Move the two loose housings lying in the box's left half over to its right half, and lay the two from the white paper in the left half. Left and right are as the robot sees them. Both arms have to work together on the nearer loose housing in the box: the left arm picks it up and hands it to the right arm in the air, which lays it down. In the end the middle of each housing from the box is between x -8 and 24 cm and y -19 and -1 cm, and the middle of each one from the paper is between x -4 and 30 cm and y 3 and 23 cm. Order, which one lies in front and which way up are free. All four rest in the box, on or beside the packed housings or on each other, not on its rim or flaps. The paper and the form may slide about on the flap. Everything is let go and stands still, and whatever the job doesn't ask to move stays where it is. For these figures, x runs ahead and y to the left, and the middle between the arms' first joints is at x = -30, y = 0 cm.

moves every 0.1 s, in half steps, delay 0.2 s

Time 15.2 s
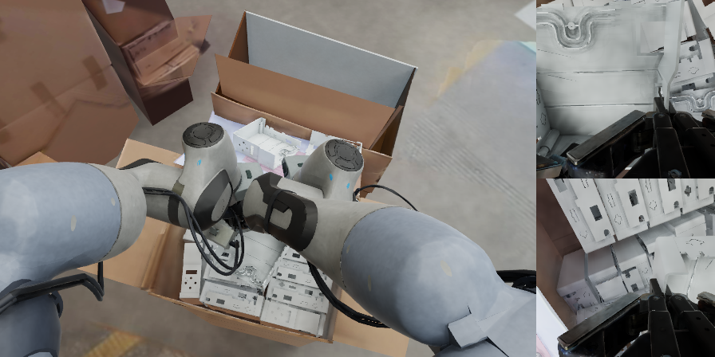C565 R504723321472596494450480416003e543580243 L480725320509598484414516548003e432580256

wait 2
L502498498500500500522
L502498500500500500522
L502498500500500500521
R504498496 L500500500500500500509
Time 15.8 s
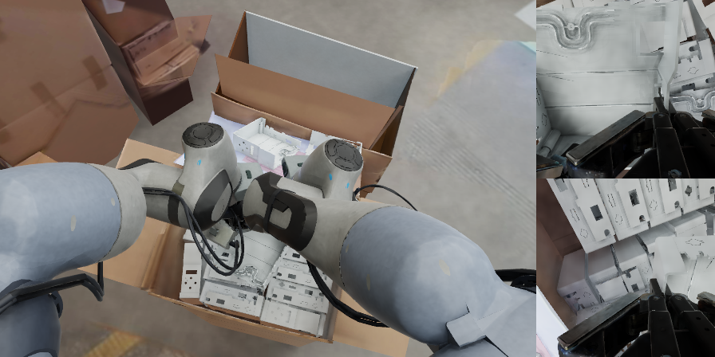C565 R504723321472596494450480416003e543580243 L480725320509598484414516549009e432580256

R504496494 L498488504
R503496492 L497474508
R503494492 L493448520
R501494492 L490426533
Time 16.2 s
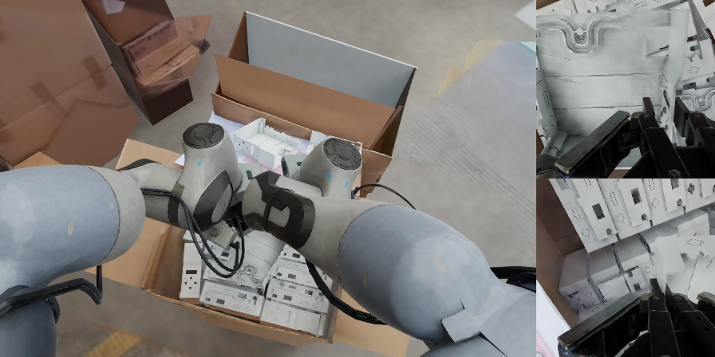C565 R504724322472596494449480416003e543581244 L480723319509598484414516549024e431579254

R501494492 L490428537
R509500481504496502497 L484436559
R516504473506492504497 L479450578500500498500
R516504473508492503497 L481472571
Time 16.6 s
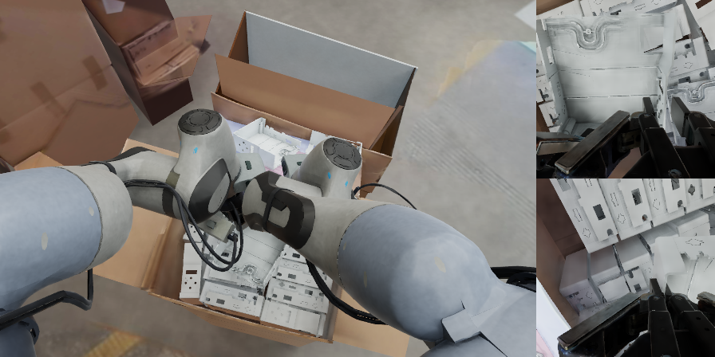C565 R504724322472596494449480416003e543581244 L480714321509598484414516549024e429576250

R529510456514486505497 L479482581
R538514441521480509497 L478490590500504500500
R538514439521480511497 L482496587
R546518429521478511497 L480502597500506500506
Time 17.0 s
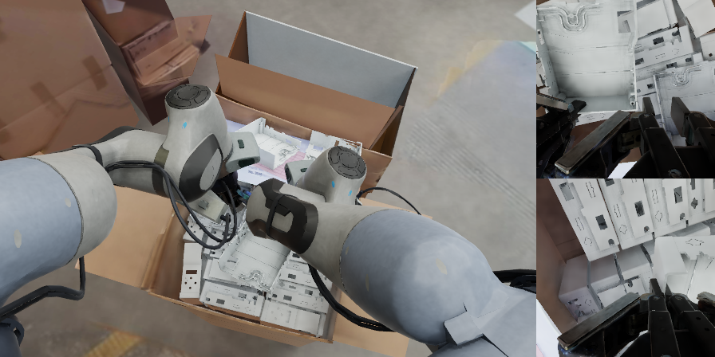C565 R508727318472596497455484412003e544580243 L477706329511598485414516549024e428576249

R550520429523478511497 L477506604498506500506
R546516437523480509497 L478512598498506500506
R546528437520482507497 L477512608
R542538437518482505497 L475512616498506502500
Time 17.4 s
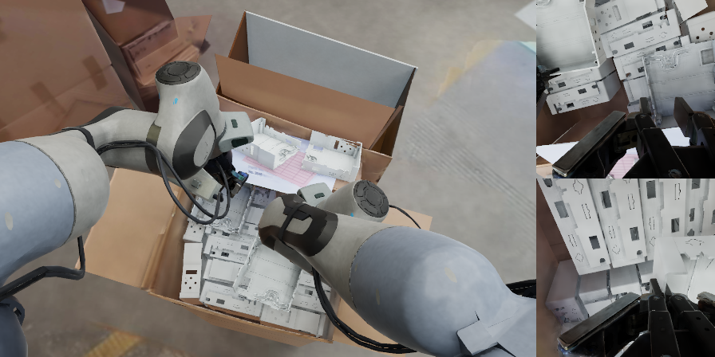C565 R514731310468595502464490407003e546579241 L476702337512598486415517550030e427577252

R531532452514486503497 L478516600
R526542462510490499497 L481524607500506502500
R518554473508494499497 L483530615
R511548481506496498497 L484532595
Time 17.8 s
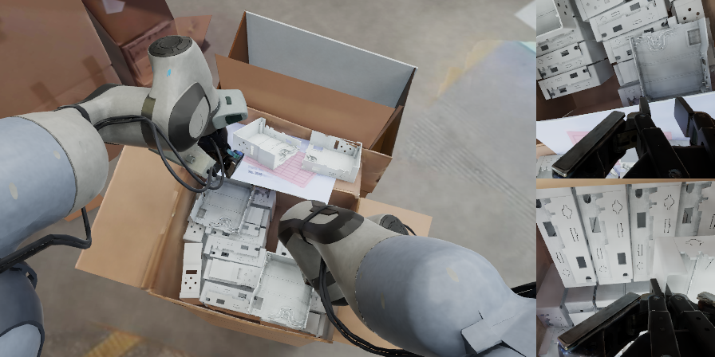C565 R520736301464593507472496404003e546579242 L474700349514598487416519551031e427580259

R509552485 L489542603500506504500
R506550496 L491552609500506502500
R500538502 L490550595500506504500
R500534502 L494558601498504504500
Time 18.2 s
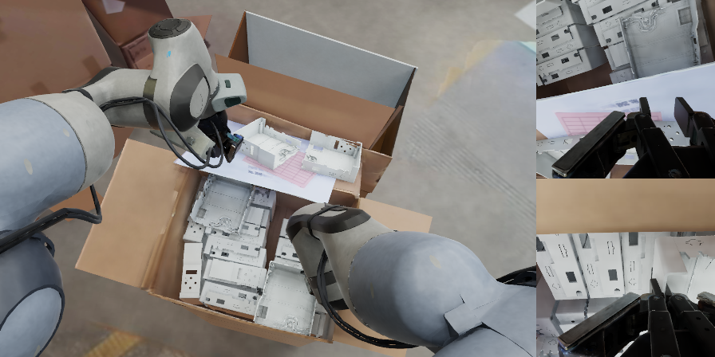C565 R521741298464593508474498404003e545580245 L474700358516598488417520552031e428584265

R498530502 L497564606498504504500
R498524502 L496560594500504504500
R498520502 L497566602500506504500
R500520500 L497570606500506504500
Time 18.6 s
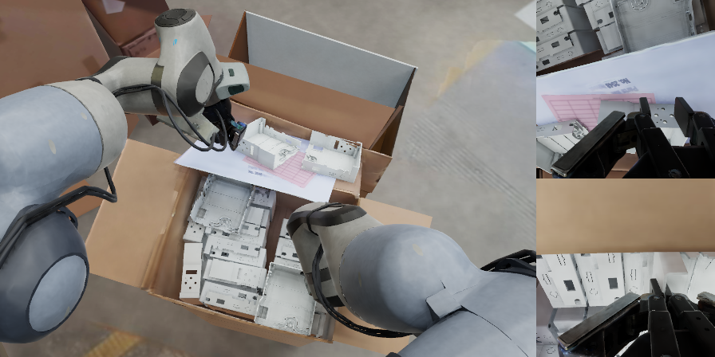C565 R521744299464593508474498403003e543583248 L476703368517598488417521553031e429590272

R500516500 L494564595500506504500
R500516500 L494568601500504504500
R500514500 L497574606500504504500
R498512500 L492566591500504504500
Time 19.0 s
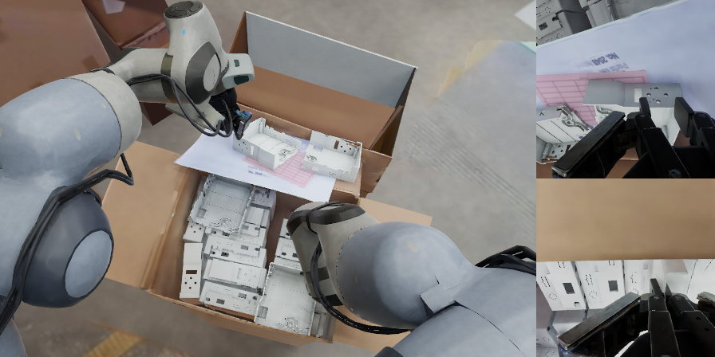C565 R521745299465593508474498403003e543583249 L479708378518598488419522554031e431599280

R498512500 L492566589500504506500
R498512500 L489566585502504506500
R500512500500500500522 L489560573502504506500
R502510500500500498522 L488556563502504506500
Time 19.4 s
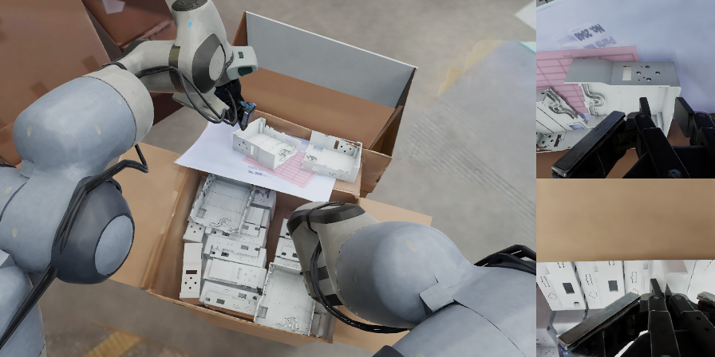C565 R521746299464593508474499403003e543584249 L481712387519597488419523555031e433609287

R502506500500500498521 L485550547500504506500
R502502500500500498509 L482544535501504508500
R504484500 L480540529501502508500
R506466502 L478538525501502508500
